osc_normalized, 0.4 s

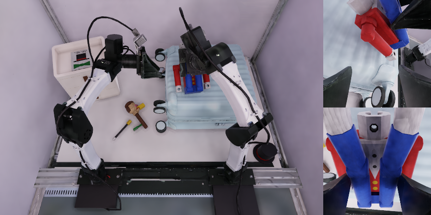R 349 -122 362, 70 6 -71, 11 -99 3, 67. L 371 22 341, 9 -98 -15, -88 -15 46, 71. Camera -198 -24 971, 52 4 -85, 1 -100 -4

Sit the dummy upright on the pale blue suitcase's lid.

[-0.006, -0.006, -0.003, -0.010, 0.002, 0.009, 0.38, 0.215, -0.191, 0.058, -0.152, 0.454, -0.034, -0.64]
